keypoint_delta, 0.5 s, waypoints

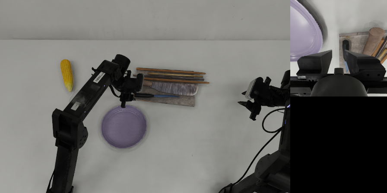R 376 739 371, -43 81 41, -49 17 -85, 37. L -56 838 435, 40 91 2, 14 -8 99, 28. Camera 892, -1 89 46, 100 1 0

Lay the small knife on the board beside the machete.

R500500500502500504498501496 L456459444503497513499501491
